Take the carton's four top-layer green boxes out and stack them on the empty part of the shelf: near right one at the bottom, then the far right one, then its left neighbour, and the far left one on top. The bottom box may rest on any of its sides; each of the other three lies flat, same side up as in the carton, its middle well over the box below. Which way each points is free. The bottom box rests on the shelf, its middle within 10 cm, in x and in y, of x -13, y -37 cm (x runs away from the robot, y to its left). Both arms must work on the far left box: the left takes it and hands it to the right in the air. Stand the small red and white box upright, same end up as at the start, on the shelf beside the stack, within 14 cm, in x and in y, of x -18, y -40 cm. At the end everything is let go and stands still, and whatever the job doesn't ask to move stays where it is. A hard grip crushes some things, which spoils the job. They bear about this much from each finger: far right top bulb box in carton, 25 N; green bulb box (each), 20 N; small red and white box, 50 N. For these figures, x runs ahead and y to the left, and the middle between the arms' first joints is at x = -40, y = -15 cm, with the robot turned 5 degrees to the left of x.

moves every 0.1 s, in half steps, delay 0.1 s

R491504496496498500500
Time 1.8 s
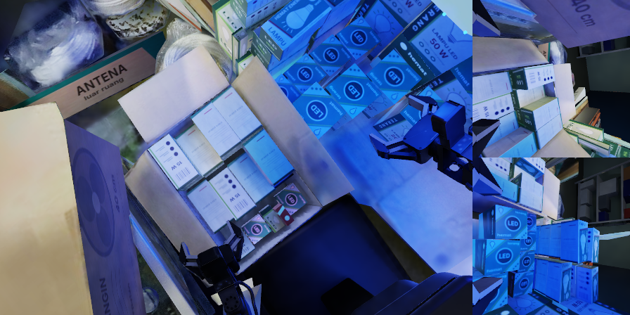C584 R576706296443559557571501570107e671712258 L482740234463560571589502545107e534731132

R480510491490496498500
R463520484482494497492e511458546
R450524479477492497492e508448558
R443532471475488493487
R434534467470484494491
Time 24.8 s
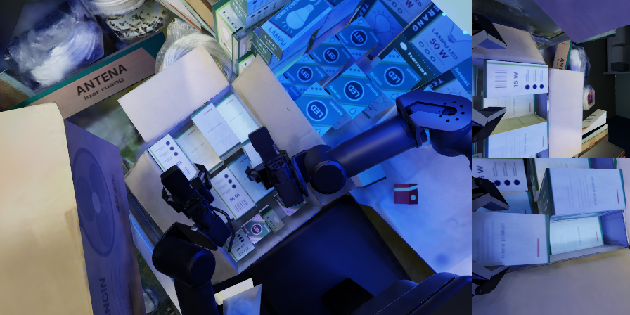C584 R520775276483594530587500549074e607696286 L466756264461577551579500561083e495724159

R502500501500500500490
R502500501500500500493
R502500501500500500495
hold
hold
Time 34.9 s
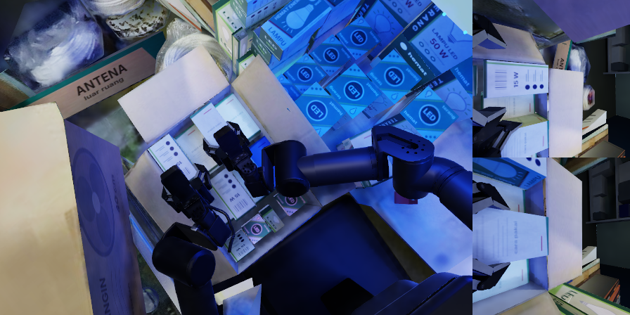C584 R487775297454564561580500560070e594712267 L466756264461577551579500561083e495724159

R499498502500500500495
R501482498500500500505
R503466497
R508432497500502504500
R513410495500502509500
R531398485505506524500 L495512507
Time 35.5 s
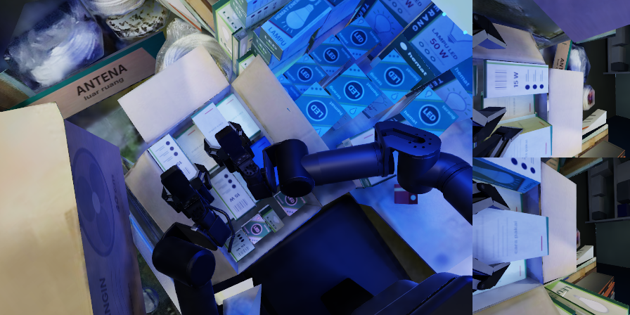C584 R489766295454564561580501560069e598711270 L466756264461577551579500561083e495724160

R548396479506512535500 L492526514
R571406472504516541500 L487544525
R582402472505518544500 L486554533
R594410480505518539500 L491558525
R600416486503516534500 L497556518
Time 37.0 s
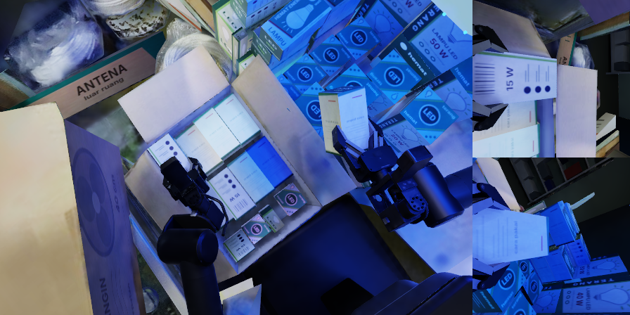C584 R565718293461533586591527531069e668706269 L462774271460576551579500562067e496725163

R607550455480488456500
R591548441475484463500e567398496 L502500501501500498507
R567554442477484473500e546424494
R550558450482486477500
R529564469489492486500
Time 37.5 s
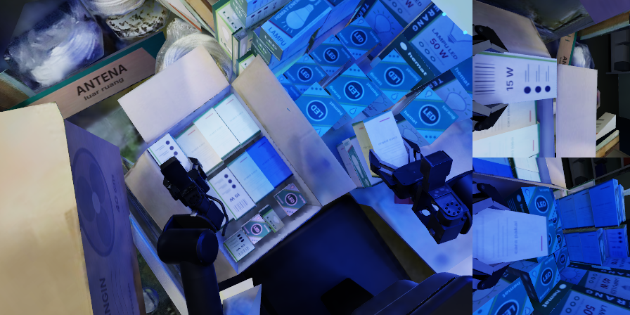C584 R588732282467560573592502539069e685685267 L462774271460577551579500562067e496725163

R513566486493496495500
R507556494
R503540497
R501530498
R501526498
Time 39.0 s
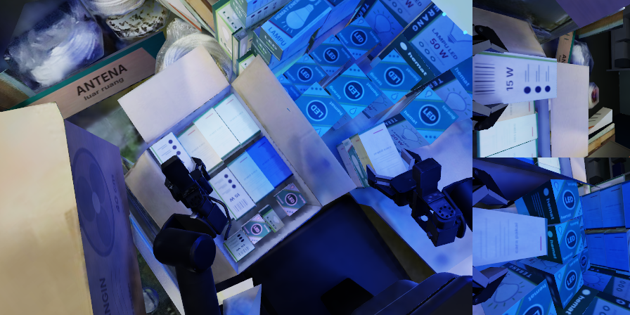C584 R591744277468564570591500542088e686686265 L466762271464577552581499558067e494723163

R491454485503494503505 L537450531507536509500
R479462493504492506500 L548460540509546508500
R455472504508486512500 L551468539507550509500
R436480512510482517500 L548466540507548509500e462466512
R421490520513478521500 L548468540508548508500e466466514
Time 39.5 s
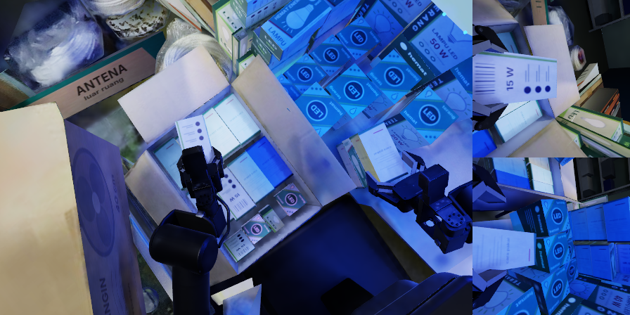C584 R584735275458559568587505550093e686684266 L479752280484572568597500523067e486717165

R410494526514474523500 L549468539508546508500
R407496529513472525500e483542493 L543468532508546508500
R408492530513470525500e483540493 L545466528507546505500
R425492528511470520505 L537468520503544503500
R434488526511468516505 L535468515501546503500
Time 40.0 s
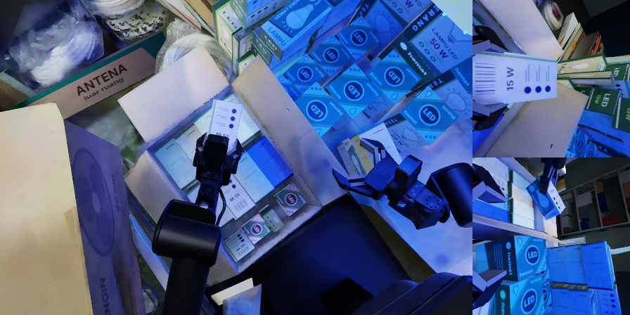C584 R561734279429540557567516572094e683693265 L493744288515568572598502479067e477707168

R450480524512466512500 L528466506500546504500
R464478522513466510500 L528464501498544506500
R479476519513466506500 L528464497498546506500
R486476518514464504500 L527462494498548506500
R488474519515464505500 L524464491495548507500
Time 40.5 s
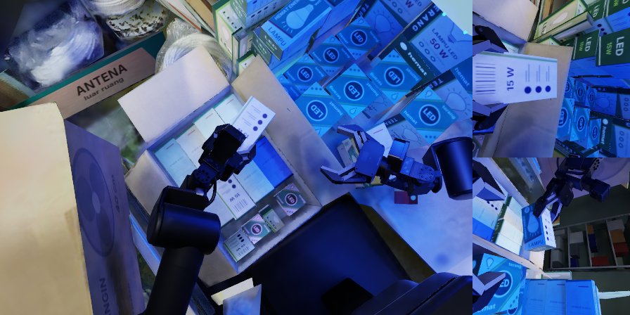C584 R550730282411529535541515590097e682689269 L504737288542569559581501441067e471697174

R489476519515466506500 L527460494495548507500
R490474518513466506500 L530460496497550507500
R492476518513468506500 L531462494499550508500
R492478518510474507500 L528464495499546508500
R494482515508476506500 L526466496499542508500
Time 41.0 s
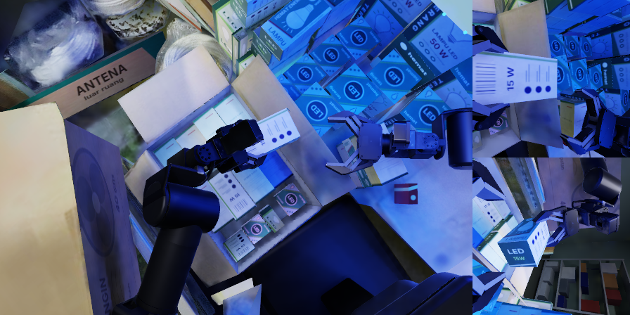C584 R547724284402521503504506600097e681684272 L514727283562573528541500409067e470687184

R492482509508480506500 L520472498499534508500
R493482512507484505500 L516478498499528506500e512492532
R494486508505488504500 L509484500500520504500e510498522
R493488510503492503500 L507486503501512503500
R496492505 L501492503501506503500
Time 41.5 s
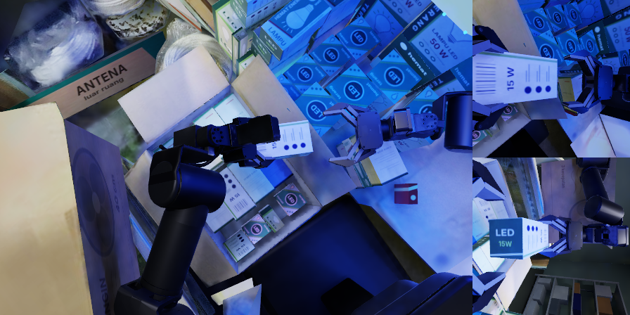C584 R546721285402518488488501599097e680685274 L520722282564576509515499401067e472683192

R498494506 L498496504
R498496504 L495500502
R498496504 L497498503
R499496502 L497498503
hold
hold
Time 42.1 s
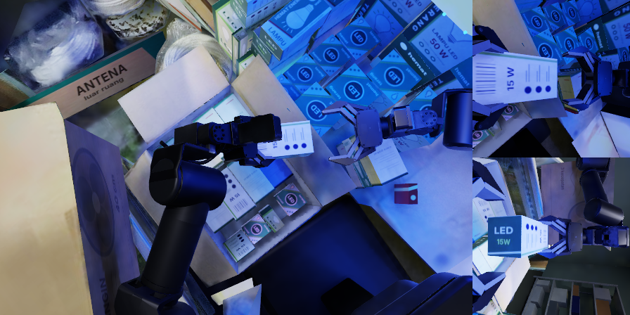C584 R546721285402517487486500599097e678686274 L520721282564577508513499401067e472683193

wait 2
R484502497502502501495
R469506495500502500495
R451508492500502500490
R441512494500502500490
R451508492499500502490
R465504496500500500490
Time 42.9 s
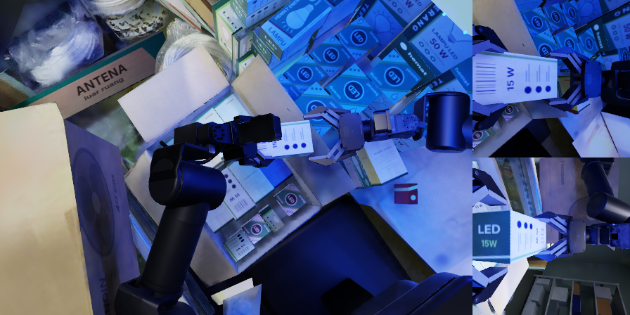C584 R536723284402517488488500599086e673694275 L520721282564577508513499401067e472683193

R483504499500500500490
R494500499502500501490
R500504500500500500490
R501504498500500500490
R499504497500500500493
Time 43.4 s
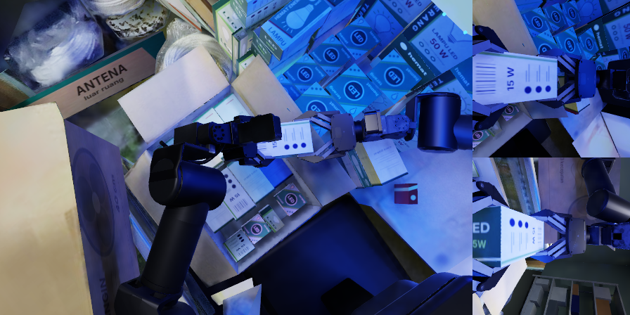C584 R532723284402517488488500599071e670697275 L520721282563577508513500401067e472683193

R499502497500500500495
hold
hold
hold
R501502498500500500506 L501500498501500498528
L501500498501500498528
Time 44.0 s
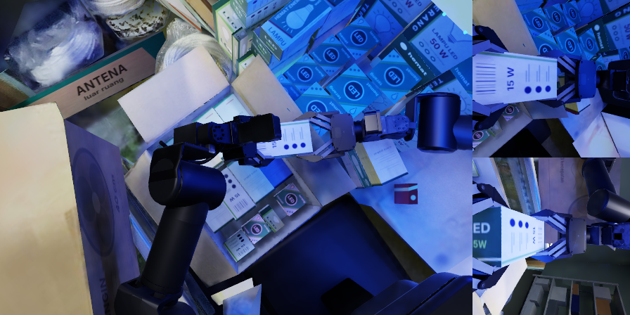C584 R532723284402517488488500599068e670697275 L520721282564577508513500401070e472683193

R519496502 L492488499500500500519
R534490506 L484474497500500500505
R553494508497512503500 L474456500
R561494505493522506500 L468450499
R555502493490532509500 L474458500
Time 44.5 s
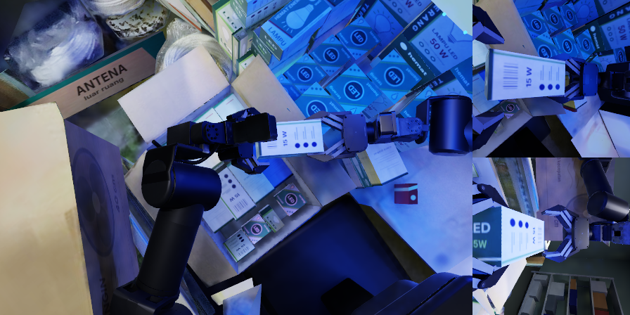C584 R538721285401515492492500600068e675693274 L517716281564576508512500401093e471681193

R545504491488540512500 L480468500
R545508482487542514505 L489484500
R547510483489544515500 L494494499
R547508481490546518500
R546506480489548519500
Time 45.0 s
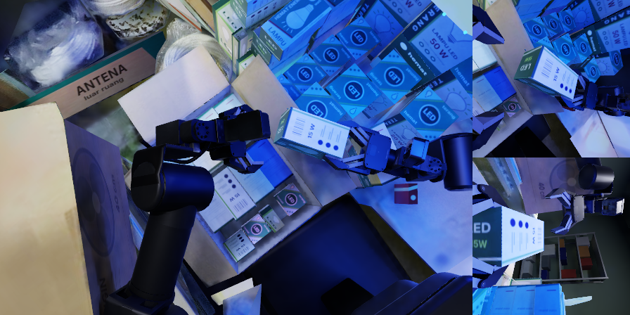C584 R552720284405501533533511594067e683692266 L514710281564577508513500401093e470678193

R553506479493548512500
R560506478497546507500
R571502476498544499500
R581504474496544489500 Le497488501
R591500472494538480500e534470471 Le497488501
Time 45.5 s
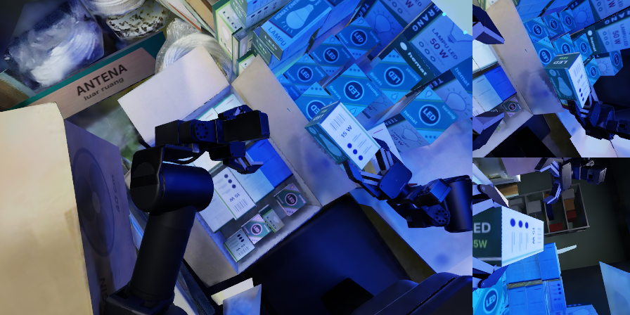C584 R568721279429496571570516570067e685699255 L514710281564576508513500401093e470678192

R596500470492536473500e538454482
R588500473492532473500
R574502475491526476500
R554524482492518483500
R534542486494510489500e515502461
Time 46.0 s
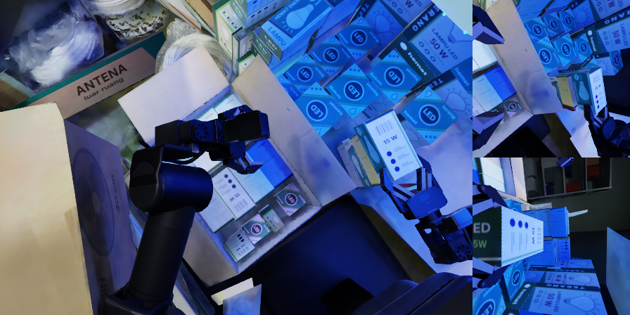C584 R590722273455514588589503545067e692692250 L513710281564577508513500401093e470677192

R519546495497506492500e512512453
R509540500
R504532502
R502526501
R499514502e503506477
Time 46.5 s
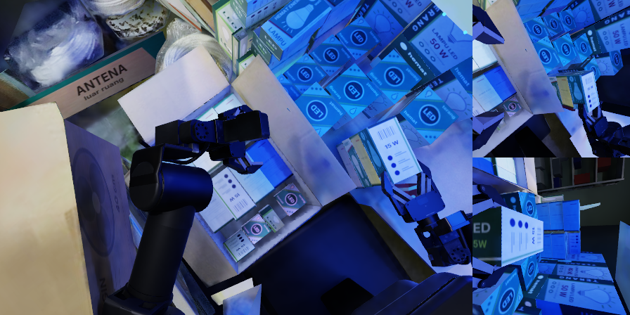C584 R594731272459517590591500542067e693694243 L514710281564576508513500401093e470676192

R499506502e504502480
R504504502
hold
hold
hold
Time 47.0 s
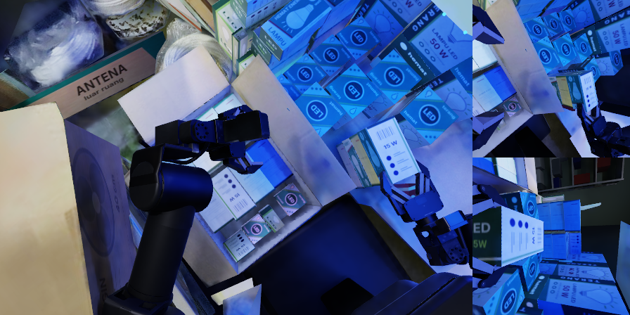C584 R593732272459517590591500542067e694695240 L514710281564576508513500401093e470676192

R500502500500500500527
R500500500500500500527
R507492483500500500519
R514484467500500500505e514484467
R523480447e521476457
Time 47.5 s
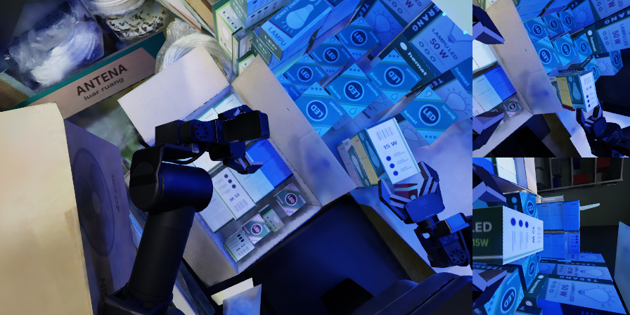C584 R594731270459516590591500542093e694694239 L514710281564576508513500401093e470676192

R532478437
R526482450
R519488462
R509494480e510484472
R503500493e507490473
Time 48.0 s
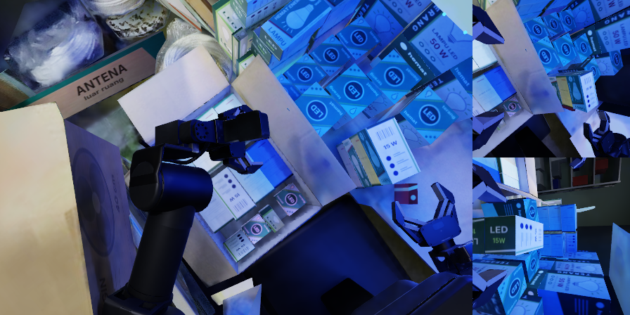C584 R599726259459517590591499542093e698689233 L514710281564576508513500401093e470676192

hold
hold
hold
hold
hold
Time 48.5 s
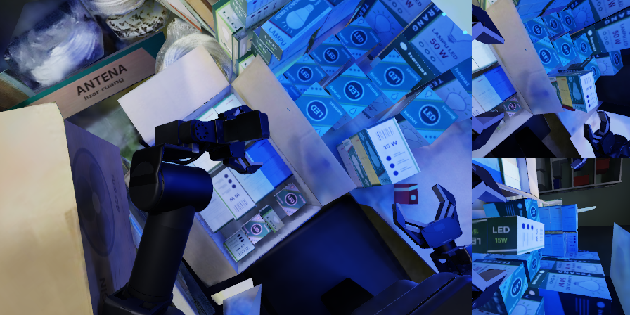C584 R600726258459517590591500542093e699688230 L514710281564576508513500401093e470676192

hold
hold
hold
hold
hold
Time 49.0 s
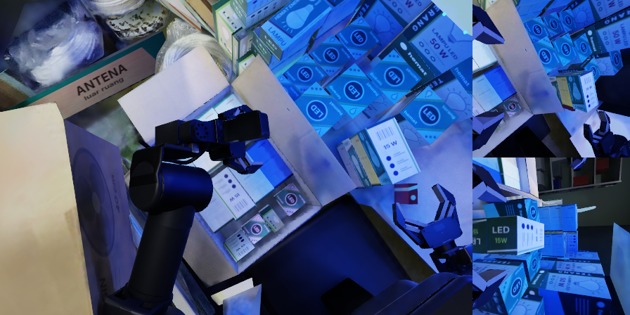C584 R600726258459517590591500542093e699688230 L514710281564576508513500401093e470676192

hold
hold
hold
hold
